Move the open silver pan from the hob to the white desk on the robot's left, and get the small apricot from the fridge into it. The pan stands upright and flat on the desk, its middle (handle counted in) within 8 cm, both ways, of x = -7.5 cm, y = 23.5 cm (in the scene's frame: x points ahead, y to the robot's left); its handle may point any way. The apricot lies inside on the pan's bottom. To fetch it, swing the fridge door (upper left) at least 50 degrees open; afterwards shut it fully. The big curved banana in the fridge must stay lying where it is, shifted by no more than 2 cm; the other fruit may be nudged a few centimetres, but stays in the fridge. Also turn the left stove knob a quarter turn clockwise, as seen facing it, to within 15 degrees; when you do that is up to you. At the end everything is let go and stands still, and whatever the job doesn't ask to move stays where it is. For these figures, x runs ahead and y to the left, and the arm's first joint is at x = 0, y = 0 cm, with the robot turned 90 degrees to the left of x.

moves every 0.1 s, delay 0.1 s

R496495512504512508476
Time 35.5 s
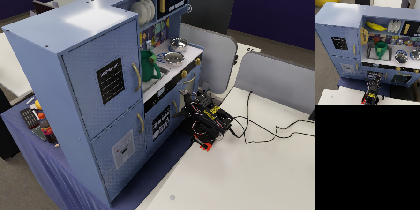C543 R528682428473592530584507554120

R490488525508522517476
R493487529509526520460
R496488529508526520473
R498487530509525522466
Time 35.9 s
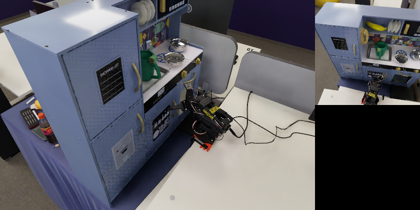C543 R525678438463579549592525529083

R501487529509525522479
R503487528510523524477
R505487527511522526486
R507486527512521528486
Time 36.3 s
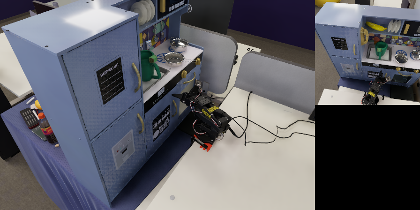C543 R525671451460554575582557502050

R508487524511518527492
R506496513505510516495
R507498513505509514493
R506494512507508514494
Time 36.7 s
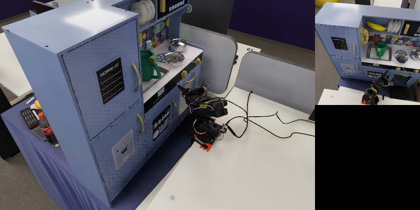C543 R528666459464528589557582497039

R510494516507509519500
R510488524512510523495
R508495525508507519500
R501497523504504513500
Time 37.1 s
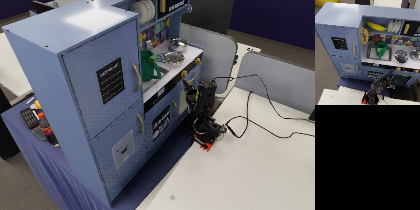C543 R532662467472505596530595503032

R496498522501501507500
R497499513500500503500
R499500504
hold
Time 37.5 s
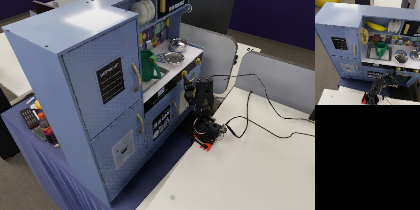C543 R531661473474500596520598506031

hold
hold
R500499502
hold
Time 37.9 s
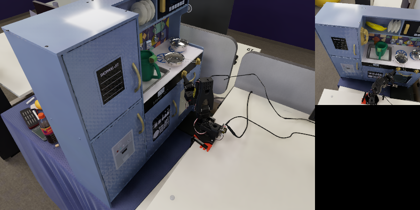C543 R531661474474500596520598505031

hold
hold
R502499505499501506500
R505500510498503512500
R507501512497504513500
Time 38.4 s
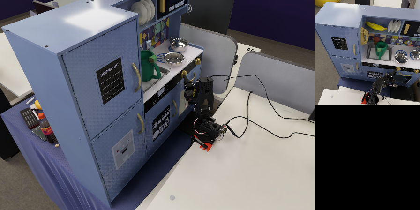C543 R531661475475499597514599504031

R506501511496503513500
R506496508497503507484
R505490506499502501483
R504487505499502500472
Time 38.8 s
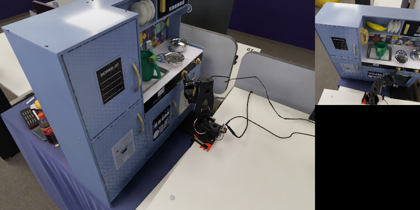C543 R532658476475497597499600503025

R502490502497501500479
R499498498495499506488
R500500499496499512488
R500502499495500515488
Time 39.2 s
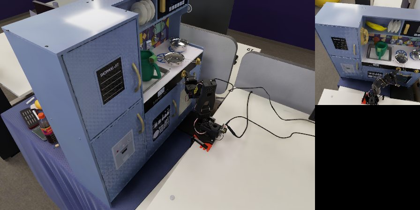C543 R533655478478499597493600500012

R500502499495499515490
R500502499497499509490
R499502498
R499501499
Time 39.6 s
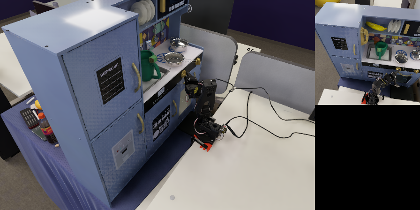C543 R533655478478499597477597495012

R499501499
R498500498
R499499499
R499501499
R499501499
R499500499
R499500499
R499500499
R499500499
hold
R498504498500499500514
R498506498500499500510
R503503482501500491508
R507499466503500483500
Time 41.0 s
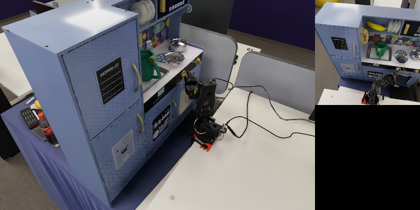C543 R534657477478501597478597494021

R508486474501501477505
R505484489500501481505
R505475491501500476500
R505481494501500481500
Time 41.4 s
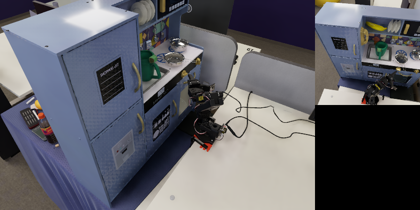C543 R536655468478512597506599489025

R507467497500500473506
R509458498493498459506
R508451503495495461508
R506460509492493465505
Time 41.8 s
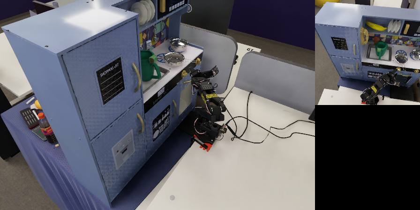C543 R539642467484528595552584484031

R501478524488493474500
R497487537487494483500
R496495542484494485500
R496492538488494488500
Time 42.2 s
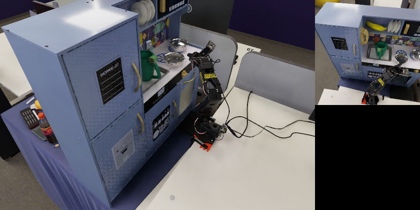C543 R538633477488549586579558478034

R497496528492495492500
R499499516496497495500
R500501506
hold
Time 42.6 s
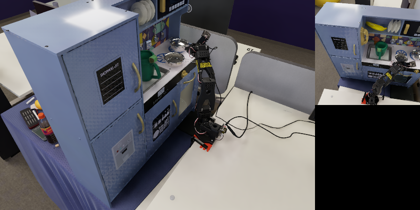C543 R537632486488559580584548477034

hold
hold
R501507504
R500514508
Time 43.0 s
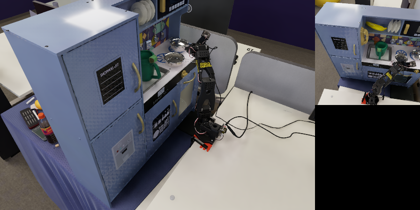C543 R537632487489559580585548477034

R500516509
R500515509
R495508494503498500500
R490502480504495500500
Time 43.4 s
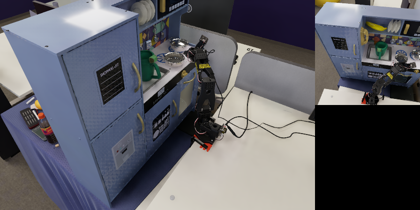C543 R537640489489560579585547476034

R484499475507491498500
R480499477510487495500
R478501478511478482500
R478502480512471470500
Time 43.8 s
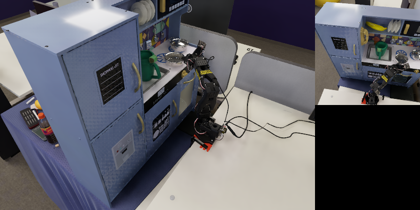C543 R532641481482553583591541493034

R478501484511472471495
R478503486509475475495
R487501492505486487481
R494497497503496498484
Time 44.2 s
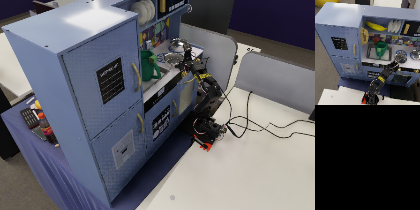C543 R524643475472553580595503531028

R497497498502498500475
R496497498502498500481
R498484495502498500482
R499471491502498500482
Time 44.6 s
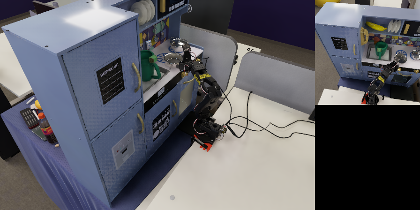C543 R524642474472553580594501533019

R499476494503499501490
R497490498503499501490
R497498499
R497498499
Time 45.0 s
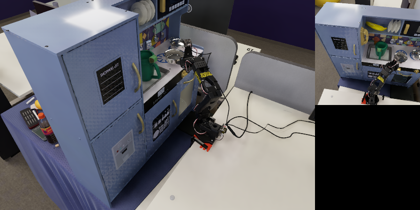C543 R524636472471552580594501533019

R497498499
R497497499
R497497499
R497498499
R497497499
R497497499
R497498499
R497497499
R497497499
R507497477
R516496454503499501490
R518494446506498502490
R516495447506498502490
R505496446506490502490
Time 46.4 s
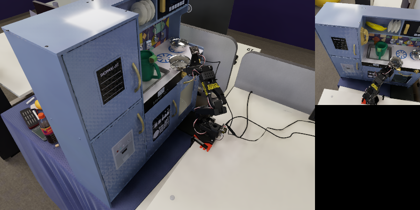C543 R530636455471552581594501533019

R494497445507480503490
R490498452506474503490
R488498458505471503490
R484497465503469503490
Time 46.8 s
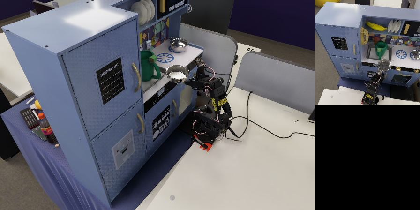C543 R528636434447547570580501560019

R482496470503469503490
R484497470502469502490
R488497469501469502490
R492498467501469502490
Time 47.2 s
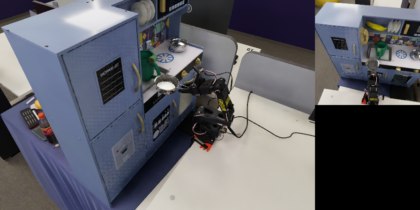C543 R520636420421546540545500589019

R495498466500468502490
R499498466500469502490
R503498466500469502490
R499509463500467501490
